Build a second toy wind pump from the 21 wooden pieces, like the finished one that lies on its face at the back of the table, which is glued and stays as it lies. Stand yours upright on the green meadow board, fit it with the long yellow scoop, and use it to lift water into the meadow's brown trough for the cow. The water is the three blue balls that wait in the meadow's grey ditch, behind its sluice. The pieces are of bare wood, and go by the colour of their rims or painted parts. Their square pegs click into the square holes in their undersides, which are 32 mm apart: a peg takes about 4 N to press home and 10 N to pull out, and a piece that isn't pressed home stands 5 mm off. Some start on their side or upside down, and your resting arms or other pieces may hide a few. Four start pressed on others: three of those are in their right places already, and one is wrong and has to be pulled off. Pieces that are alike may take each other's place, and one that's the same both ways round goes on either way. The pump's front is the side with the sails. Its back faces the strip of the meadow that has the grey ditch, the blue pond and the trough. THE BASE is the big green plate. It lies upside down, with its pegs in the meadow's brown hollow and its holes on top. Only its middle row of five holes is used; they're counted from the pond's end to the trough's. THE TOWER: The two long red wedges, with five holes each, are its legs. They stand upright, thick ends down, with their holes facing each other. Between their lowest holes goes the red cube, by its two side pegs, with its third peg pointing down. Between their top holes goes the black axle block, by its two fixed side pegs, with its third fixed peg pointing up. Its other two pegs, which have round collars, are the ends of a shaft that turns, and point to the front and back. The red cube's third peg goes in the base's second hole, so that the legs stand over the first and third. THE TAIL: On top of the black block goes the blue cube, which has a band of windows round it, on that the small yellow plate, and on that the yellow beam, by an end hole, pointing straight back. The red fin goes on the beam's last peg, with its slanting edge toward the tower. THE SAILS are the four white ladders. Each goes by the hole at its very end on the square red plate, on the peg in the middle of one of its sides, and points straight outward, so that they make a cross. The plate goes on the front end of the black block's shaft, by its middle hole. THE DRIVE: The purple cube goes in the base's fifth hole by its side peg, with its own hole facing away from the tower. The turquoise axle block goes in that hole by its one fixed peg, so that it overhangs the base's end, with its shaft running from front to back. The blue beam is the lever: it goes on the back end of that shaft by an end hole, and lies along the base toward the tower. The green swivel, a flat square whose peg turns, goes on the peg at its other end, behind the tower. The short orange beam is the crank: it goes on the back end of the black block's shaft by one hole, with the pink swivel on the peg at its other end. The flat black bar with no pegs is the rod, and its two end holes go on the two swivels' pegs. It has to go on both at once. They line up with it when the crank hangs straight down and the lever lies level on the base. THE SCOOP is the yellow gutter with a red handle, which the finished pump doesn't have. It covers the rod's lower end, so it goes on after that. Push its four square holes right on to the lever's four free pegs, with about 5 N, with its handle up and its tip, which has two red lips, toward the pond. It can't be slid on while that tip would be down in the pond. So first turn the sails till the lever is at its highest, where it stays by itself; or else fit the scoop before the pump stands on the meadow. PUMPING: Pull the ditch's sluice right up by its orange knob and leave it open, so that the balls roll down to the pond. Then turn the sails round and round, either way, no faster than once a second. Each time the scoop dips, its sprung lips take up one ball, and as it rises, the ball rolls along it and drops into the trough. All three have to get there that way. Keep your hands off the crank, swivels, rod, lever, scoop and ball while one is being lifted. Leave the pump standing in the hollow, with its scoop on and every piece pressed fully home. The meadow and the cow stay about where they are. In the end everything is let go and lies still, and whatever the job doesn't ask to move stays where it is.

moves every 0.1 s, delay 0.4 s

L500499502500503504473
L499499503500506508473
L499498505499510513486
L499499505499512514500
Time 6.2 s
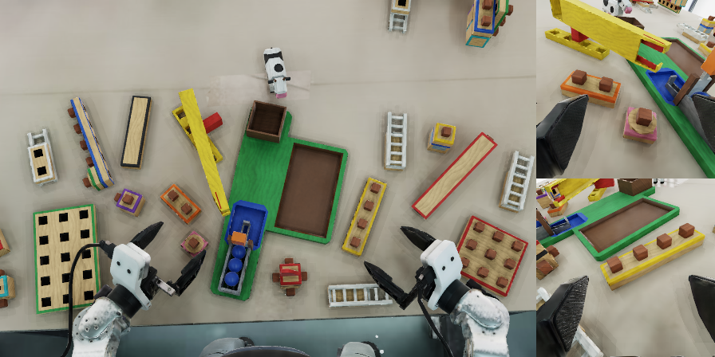C572 R547721292432531566573520566082e570701221 L472719297561521576579481442082e447708217

L498499506498512516500
L497500506498512516500
L497500506498512517500
L496500507498513517500
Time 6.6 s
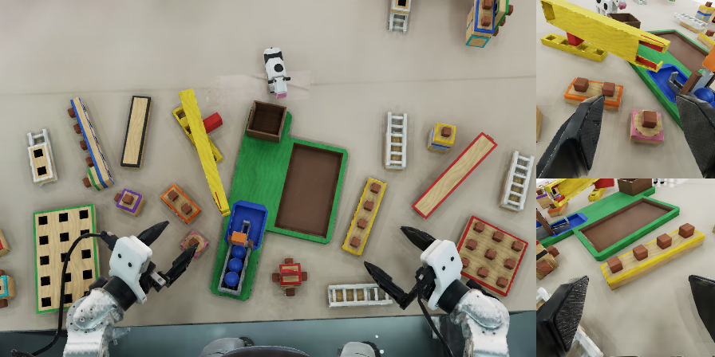C572 R547721292432531566573520566082e570701221 L472718299565527571575490435056e443706220

L496500507498513517500
L495499507499512517500
L495500506499512517500
L494499507499512518500
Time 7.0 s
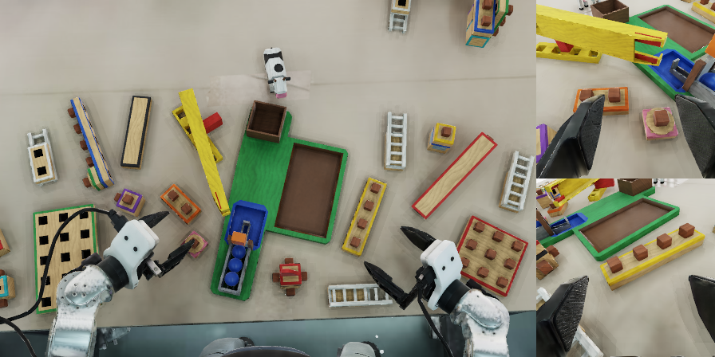C572 R547721292432531566573520566082e570701221 L471717301569542559564503423056e437701228

L494499507499512518500
L494499507499512518500
L494500506499512518500
L494499506499512518500
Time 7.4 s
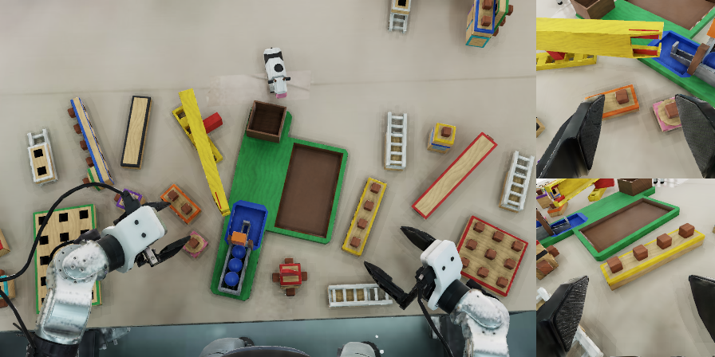C572 R547721292432531566573520566082e570701221 L470717303568557546547514413056e432695237

L495499504499512518500
L495499503500511518500
L496499501500511518500
L497499500500512518500
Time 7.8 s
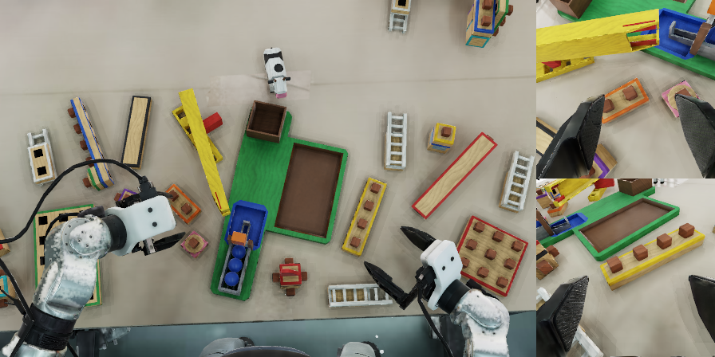C572 R547721292432531566573520566082e570701221 L469716304561571534528521406056e430689245

L499498498500512518500
L500499497501512518500
L501498496501512518500
L501498496501512518500
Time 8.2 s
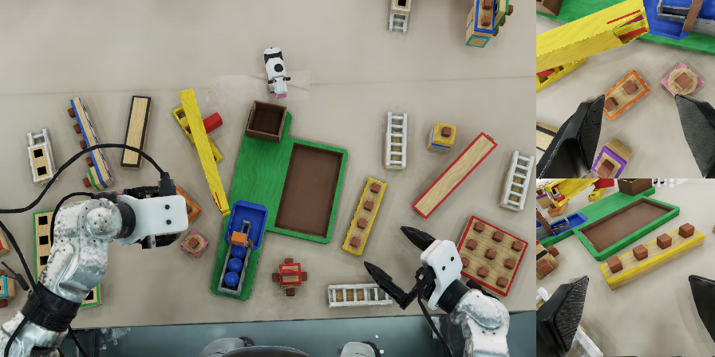C572 R547721292432531566573520566082e570701221 L469716304550584523507523403056e430685251

L502498496501512518500
L502498495501512518500e504482514
L502497495502512517500e505480514
L502499493501512517500
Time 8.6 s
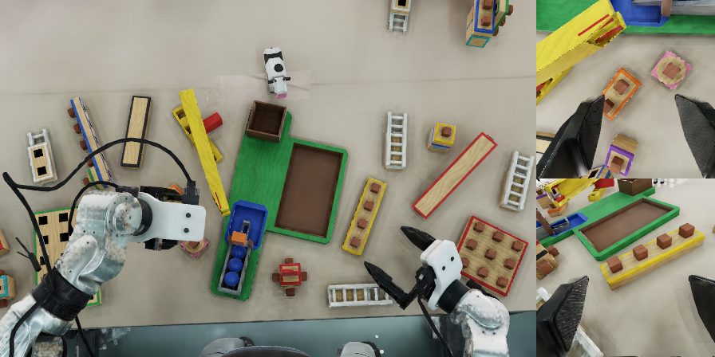C572 R547721292432531566573520566082e570701221 L470717302534593514485521403056e432681256

L504501492500512517500
L504498496501512518500
L503497497502512518500e513483516
L502497497502512517500e513481516
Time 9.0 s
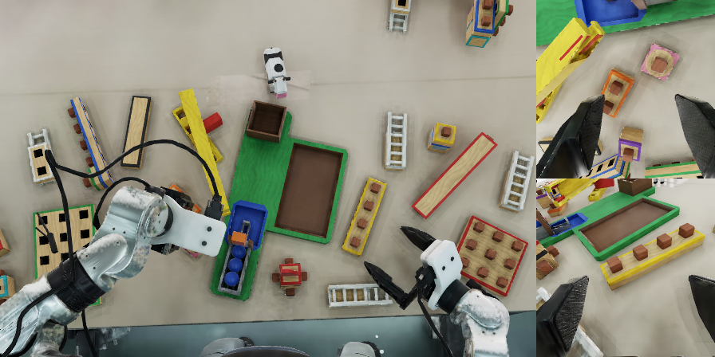C572 R547721292432531566573520566082e570701221 L471716300518598511467517407056e433676260

L501500496501510516500
L502503495500509514500
L501499501502505509500
L500499504503503505500e507487506
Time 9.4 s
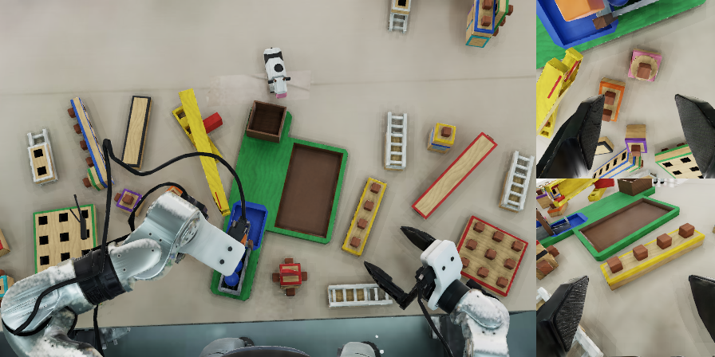C572 R547721292432531566573520566082e570701221 L474716296496600508446505416056e438673266

L500500506503502503500e506486505
L501503503502502503500
L501506502501501503500
L502501504
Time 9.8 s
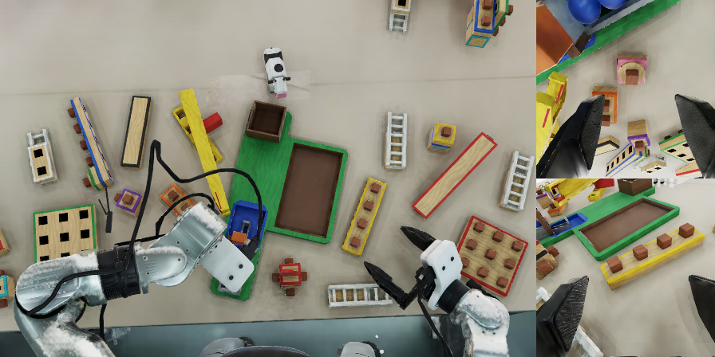C572 R547721292432531566573520566082e570701221 L474718294482598508436494423056e442670270

L501497507503499500500e503493502
L501494508504499500500e502493501
L501494506
L501495505
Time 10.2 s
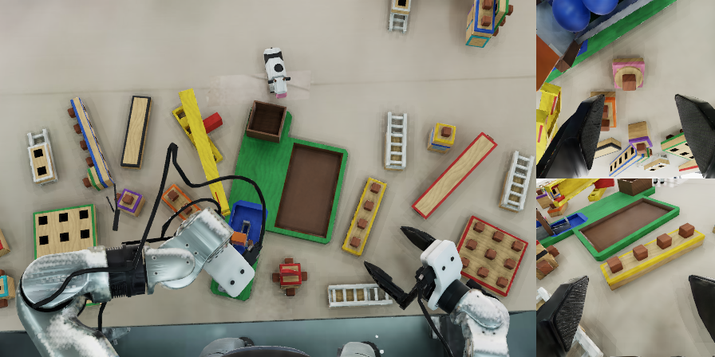C572 R547721292432531566573520566082e570701221 L474721293478597507434490426056e443667271

L502495506
L502495506
L502496504
L501498502
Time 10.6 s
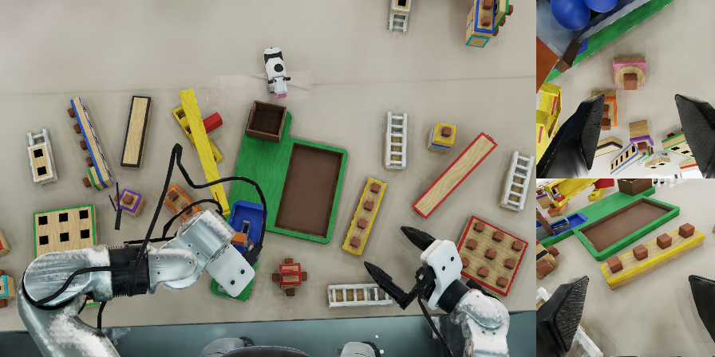C572 R547721292432531566573520566082e570701221 L474721293477597509434491426056e444667272

hold
hold
hold
L499510502
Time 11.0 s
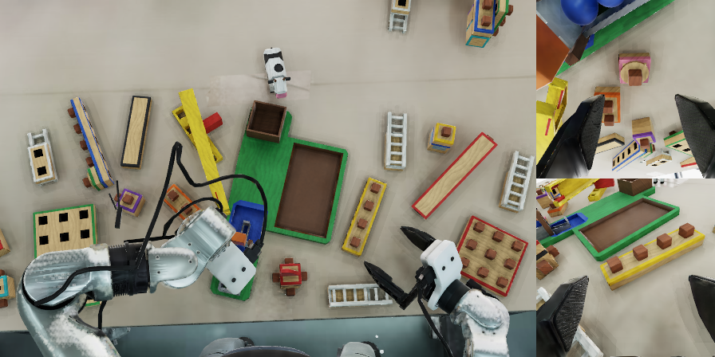C572 R547721292432531566573520566082e570701221 L474720294477597511434493425056e444666272

L498518503500499500500
L496522501500498500500
L496516502e503500502
L497513502e504497502
L497513499
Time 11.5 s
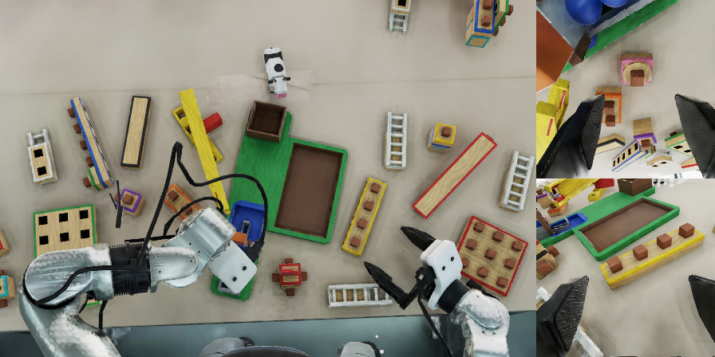C572 R547721292432531566573520566082e570701221 L474721295478597510435493425056e444667272

L497513498
L497512499
L498511499
L498511499
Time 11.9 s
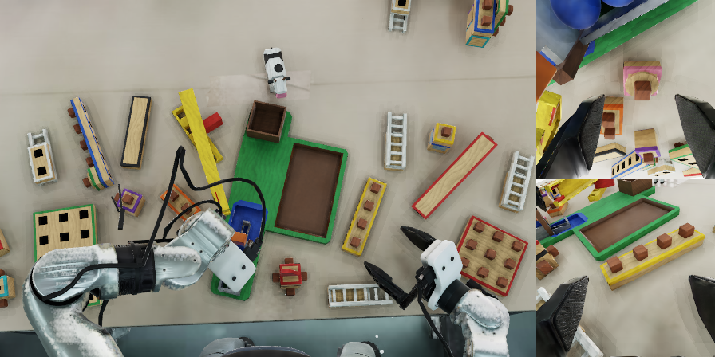C572 R547721292432531566573520566082e570701221 L474726296478597512435495424056e445668273

L498510499
L498507498
L498504499e502497501
L499502499e502497501
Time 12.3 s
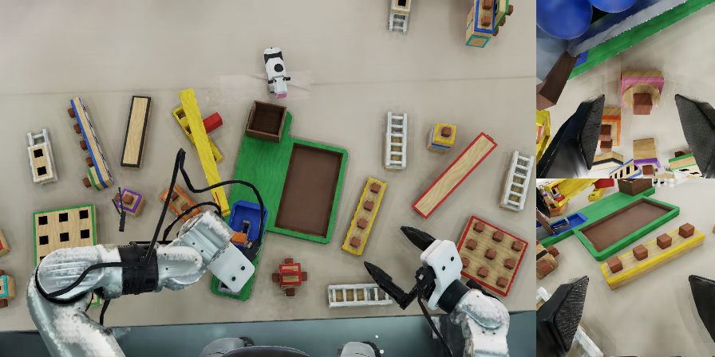C572 R547721292432531566573520566082e570701221 L473730296478597511436494424056e445669273

L499502498
L499503497
L499502498
L499502498
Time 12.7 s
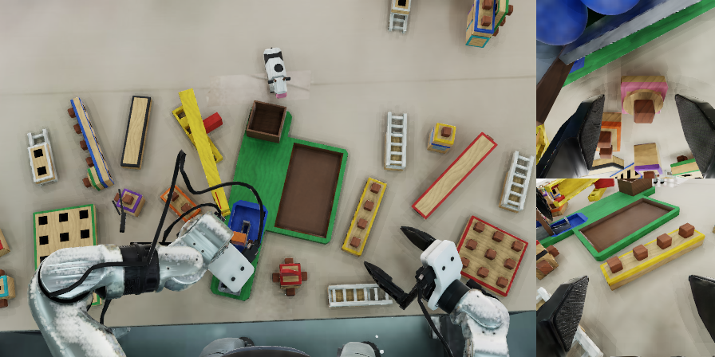C572 R547721292432531566573520565082e570701221 L473731296478597512435494424056e446670273

L499501498
hold
hold
hold
L500500500500500500460
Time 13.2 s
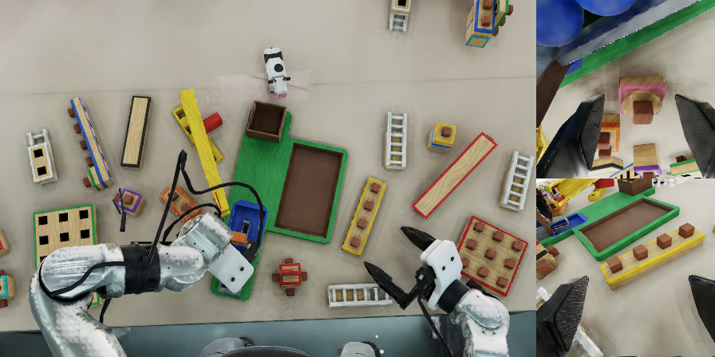C572 R547721292432531566573520565082e570701221 L473731296477597511435494424056e446669273

L500500500500500500460
L500500500500500500460
L500500500500500500470
L500500500500500500470
L500500500500500500470
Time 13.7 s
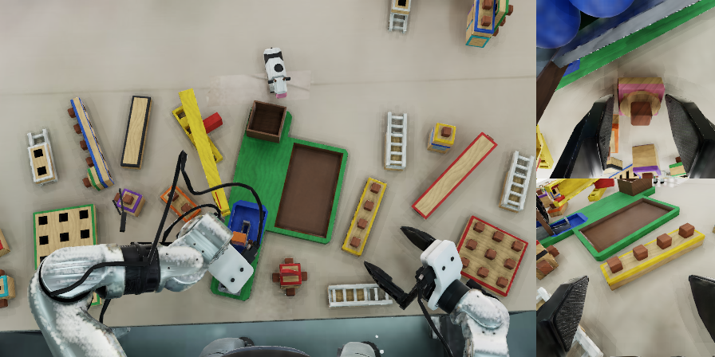C572 R547721292432531566573520565082e570701221 L473732296477597511436494424036e446669273

L500488500
L500476501
L500468512501501500490
L500469522501503500490
L494477531501503500490
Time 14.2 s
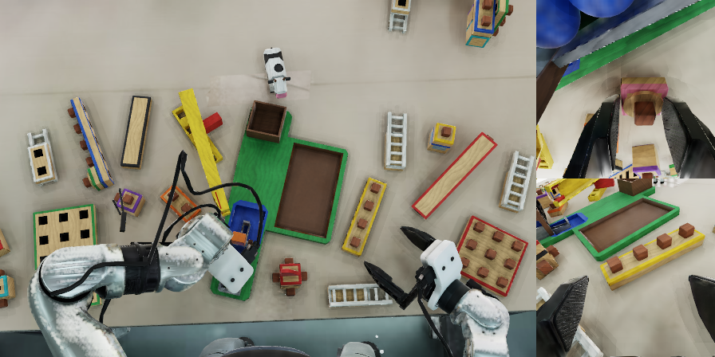C572 R547721292432531566573520565082e570701221 L473731296477597511436494424031e446669273

L489484536501503499490
L489489532
L488490528500502499490e504491501
L488492523e505491502
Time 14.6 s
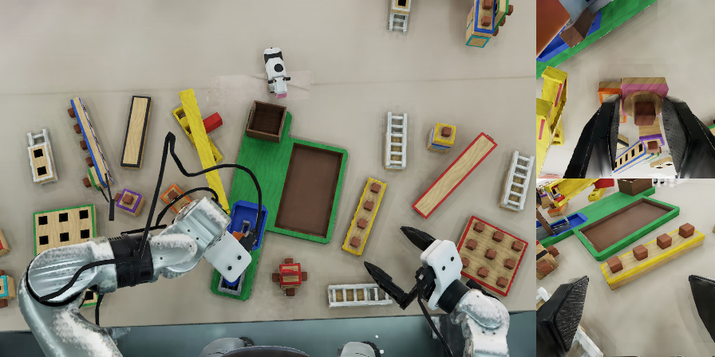C572 R547721292432531566573520565082e570701221 L472722300477597512434494425031e445664273

L487495518
L489497513499501500490
L494500510
L498504506
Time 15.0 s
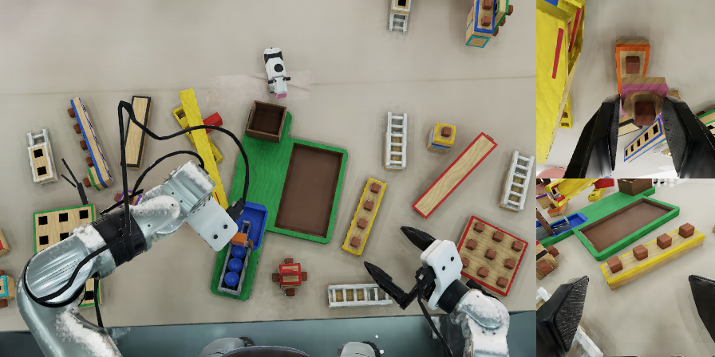C572 R547721292432531566573520565082e570701221 L467719311478597513432494426031e446661273

L500506504
L499507503
L499506503
L498506503
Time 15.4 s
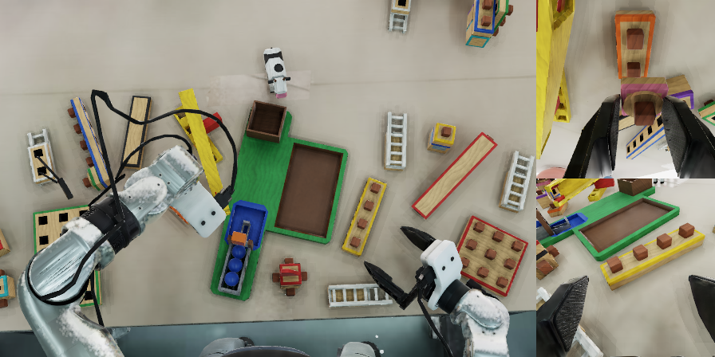C572 R547721292432531566573520565082e570701221 L464719314478597512432493427031e446661273

L498504504
L498502504
L499499504
L499498503
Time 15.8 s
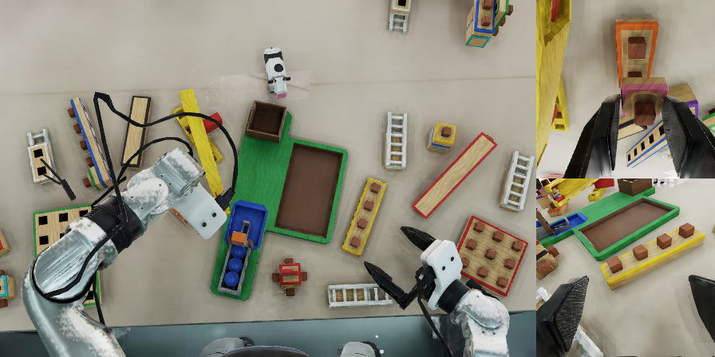C572 R547721292432531566573520565082e570701221 L464722314479597511431493428031e447662274

L499498503
L498498503
L499498503
L499499502
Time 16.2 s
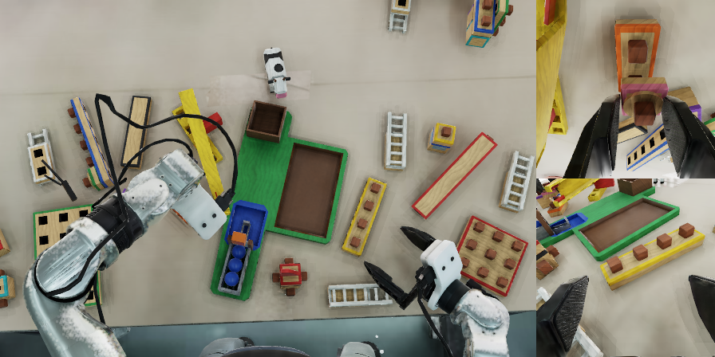C572 R547721292432531566573520565082e570701221 L464723314479597511432493427031e447663274

L500499502
hold
hold
hold
hold
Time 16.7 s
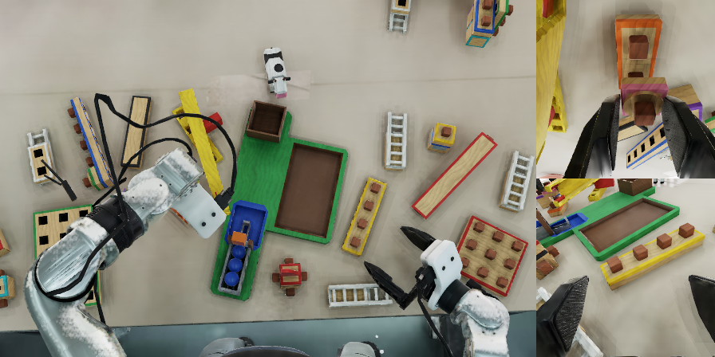C572 R547721292432531566573520565082e570701221 L464723315478597511432493427031e447663274

L501501502
L502503503501502500490
L501503502
L499503500
L499503499
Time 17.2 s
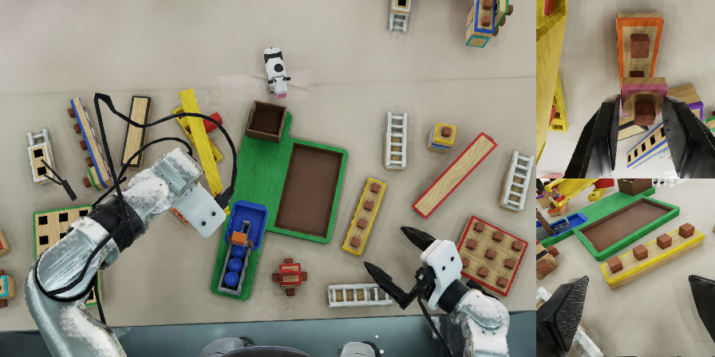C572 R547721292432531566573520565082e570701221 L464723315478597512432493427031e447663274

L499502499
L499502499
L499503498
L500502498
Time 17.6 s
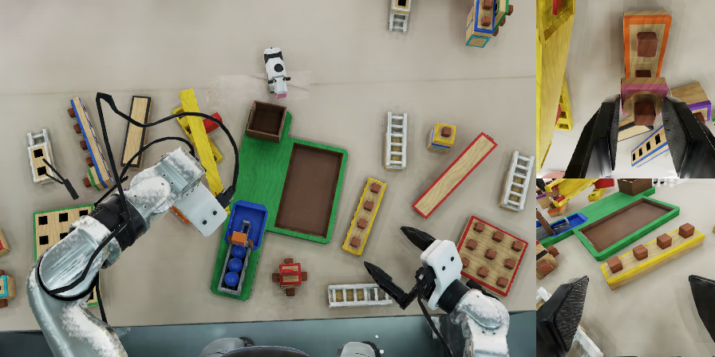C572 R547721292432531566573520565082e570701221 L464723316478597514430494428031e448663274

hold
hold
hold
L500502500
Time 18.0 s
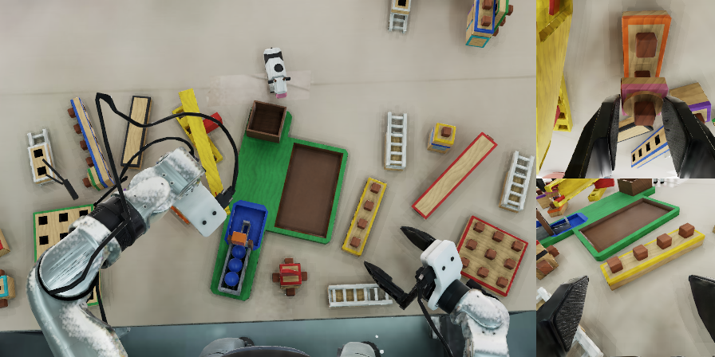C572 R547721292432531566573520565082e570701221 L464724316478597513430494428031e448663274

L499504500
L499505500
L499504501
L500503501
L500503501
L499503501
L499503501
